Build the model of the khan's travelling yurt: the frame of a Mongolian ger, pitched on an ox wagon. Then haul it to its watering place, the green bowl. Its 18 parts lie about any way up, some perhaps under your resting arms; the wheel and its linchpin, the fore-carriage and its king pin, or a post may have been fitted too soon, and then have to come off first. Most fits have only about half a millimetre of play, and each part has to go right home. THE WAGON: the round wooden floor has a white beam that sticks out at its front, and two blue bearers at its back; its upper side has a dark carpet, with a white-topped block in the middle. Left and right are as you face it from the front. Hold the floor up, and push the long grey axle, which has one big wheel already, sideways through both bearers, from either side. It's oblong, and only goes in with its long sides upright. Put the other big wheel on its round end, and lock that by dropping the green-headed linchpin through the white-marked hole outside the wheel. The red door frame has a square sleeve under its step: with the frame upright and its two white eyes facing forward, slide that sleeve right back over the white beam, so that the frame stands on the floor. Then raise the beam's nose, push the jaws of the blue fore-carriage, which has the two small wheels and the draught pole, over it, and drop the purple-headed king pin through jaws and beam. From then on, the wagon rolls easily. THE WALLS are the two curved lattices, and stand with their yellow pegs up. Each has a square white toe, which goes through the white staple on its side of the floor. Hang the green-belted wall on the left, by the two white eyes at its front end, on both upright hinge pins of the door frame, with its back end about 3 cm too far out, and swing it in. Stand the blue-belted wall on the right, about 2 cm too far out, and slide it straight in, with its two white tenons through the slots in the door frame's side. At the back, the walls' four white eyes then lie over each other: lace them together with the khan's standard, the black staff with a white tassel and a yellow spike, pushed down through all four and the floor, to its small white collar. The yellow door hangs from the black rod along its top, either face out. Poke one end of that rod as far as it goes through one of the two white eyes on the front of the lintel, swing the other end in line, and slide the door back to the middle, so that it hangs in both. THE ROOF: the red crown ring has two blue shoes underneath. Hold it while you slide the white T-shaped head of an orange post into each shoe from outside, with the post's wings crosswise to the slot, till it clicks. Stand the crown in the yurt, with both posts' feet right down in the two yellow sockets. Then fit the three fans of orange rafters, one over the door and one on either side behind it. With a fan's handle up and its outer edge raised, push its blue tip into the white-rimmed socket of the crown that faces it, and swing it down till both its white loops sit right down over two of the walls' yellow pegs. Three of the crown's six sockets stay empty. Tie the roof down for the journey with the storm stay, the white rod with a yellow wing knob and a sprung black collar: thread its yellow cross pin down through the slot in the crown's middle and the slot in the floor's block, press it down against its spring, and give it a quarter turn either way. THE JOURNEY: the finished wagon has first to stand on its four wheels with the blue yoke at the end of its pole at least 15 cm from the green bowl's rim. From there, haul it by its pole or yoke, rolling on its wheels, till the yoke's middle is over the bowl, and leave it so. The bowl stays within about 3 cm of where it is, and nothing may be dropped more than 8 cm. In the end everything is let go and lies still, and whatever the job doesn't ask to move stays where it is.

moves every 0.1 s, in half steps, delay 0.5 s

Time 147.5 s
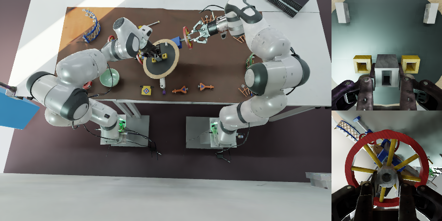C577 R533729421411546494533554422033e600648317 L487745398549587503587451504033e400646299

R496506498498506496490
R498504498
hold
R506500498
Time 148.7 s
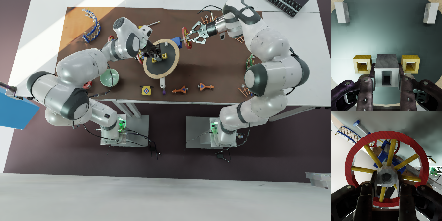C577 R532730421412547496530550419033e600648316 L487745398549587503587451504033e400646299

R500500498498498502514
hold
R494504498
R486508496498498502496
R480510496498498502490
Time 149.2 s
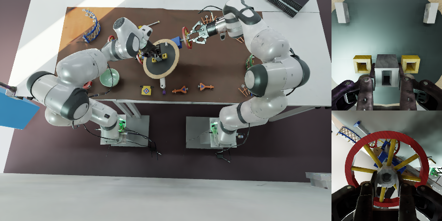C577 R532730421412547497530551419033e600648316 L487745398549587503587451504033e400646299

R474514497498498502491
R470514499
R468516501
R470516503
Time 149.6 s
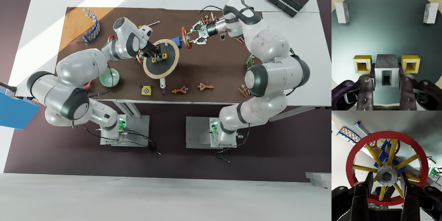C577 R532730421412547497530551419046e600648316 L487745398549587503587451503033e400646299

R470520507
R470522509
R472522509
R476520512
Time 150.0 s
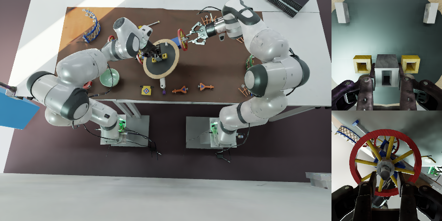C577 R530730420411546496530550419036e600648316 L487745398549587503587451503033e400646299

R480518512
R484516514
R486516514
R486516514
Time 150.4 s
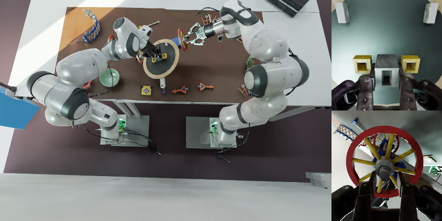C577 R528731419411546495530550419036e599648316 L487745398549587503587451503033e400646299

R484514512
R486514512
R486512508
R488512508
R488512508
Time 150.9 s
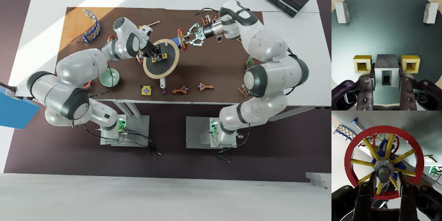C577 R528732420411546496530550418036e599648316 L487745398549587503587451504033e400646299

R488512508
R490510506
R492508504 L502500496
R494504500 L504500496
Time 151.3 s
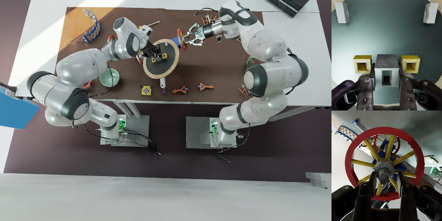C577 R527732420411546496529550418036e599648317 L486745398549587503587451504033e400646299

R496502498 L504498496
R496500496 L506498496
R498500496 L506498496
R498500496 L506498496
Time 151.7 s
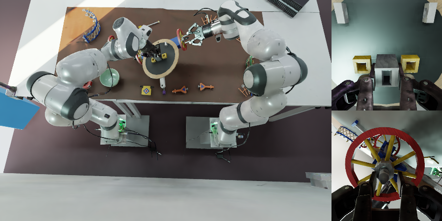C577 R526733421411546496529550418036e599648318 L486745398548587503587452505033e400646299

L506498498
L506498498
L506498498
L506498498
L506496498
L504496500
L504496500
L504496502
R500500496502500500506 L504496502
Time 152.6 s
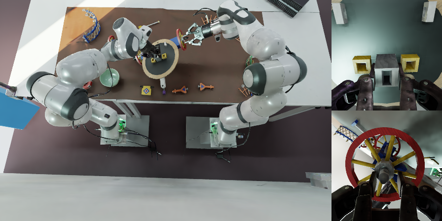C577 R526733421411546496530550419036e599649318 L486745398548588503587452504034e400646299

R500500496502500500506 L504496502
R500500496500500500506 L502496502
L502496504
R518490498 L502496504
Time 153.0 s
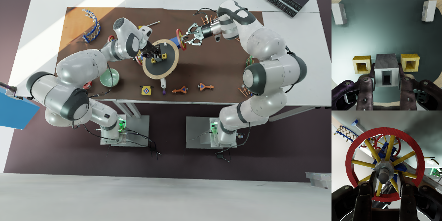C577 R526733421411546496530550419036e599649318 L486745398548588502588452504034e400646298

R534482499 L502496504
R552472501 L500496506
R564464499 L500496506
R566462497 L496500508
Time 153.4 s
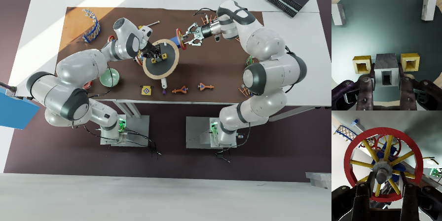C577 R526733421411546496530550419042e599649319 L486745397548588502588452504034e400646298

R568458493 L488510510496494500490
R564458489 L484516510496494502490
R560460487 L486518508496494502490
R554460485 L490518504496496502490
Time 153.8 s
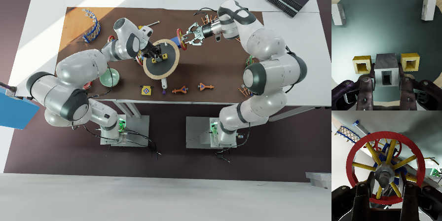C577 R528733422411546497529550419042e599649319 L488743397549587503587451501034e400646298

R552462483 L492516502496496502490
R550462481 L498512500
R552462481 L500506500
R552462481
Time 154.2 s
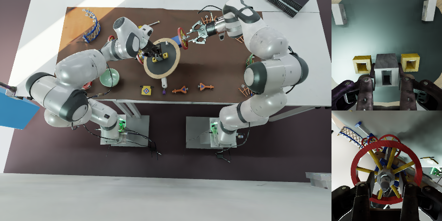C577 R533731424411545497528550418042e600649319 L487743398549587503587451502034e400646298

R546464479
R540468479
R536470479
R534472479
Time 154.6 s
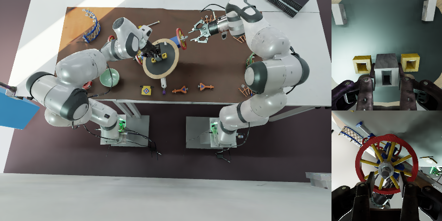C577 R536729424411545497528551419042e601648318 L486745398549587503587451503034e400646298

R534472479
R534472479
R530474483
R520480486
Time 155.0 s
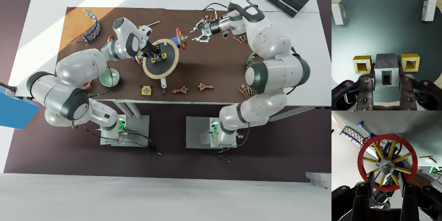C577 R537728424411545497528551419042e601648318 L486745398548587503587451504034e400646299

R510492490
R500504492
R496510494
R496512496
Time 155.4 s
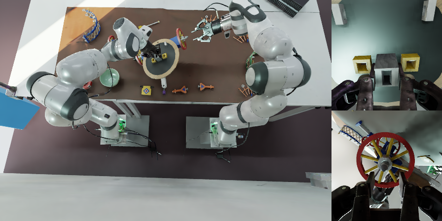C577 R540726423411546496530551420042e601648316 L486745398548587503587452504034e400646299

R496508500
R496504502
R496500504
R496500506
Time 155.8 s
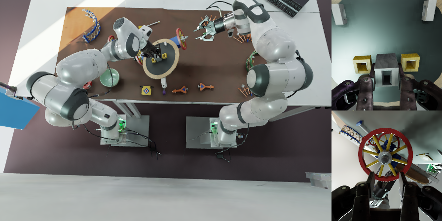C577 R542724422411546496530550419042e602647314 L486745398548587503587452504034e400646299

R496500506
R496500506
R496500506
R498500506
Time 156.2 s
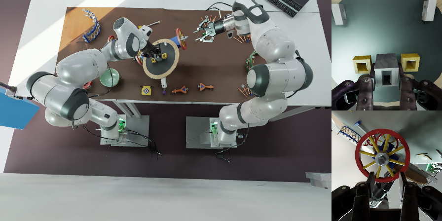C577 R541725421412546495530550419042e602647314 L486745398548587503587451504034e400646299

R498500506
R500500506
R500500506
R500498504
R498498504
hold
R510508512504500486500
R524518522507502470500
R535530529509502456500
R539534531507504450500
R543536531507506448500
R547540533505506448500
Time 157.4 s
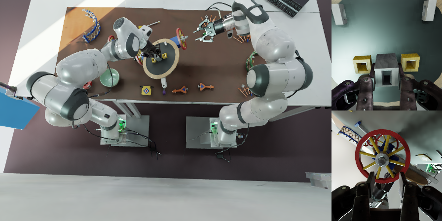C577 R542725422412547496530550419042e601647314 L486745398548587503587451504034e400646298

R553546535505506446500
R555552539505506448500
R555558547505506448500
R555564555505506448500
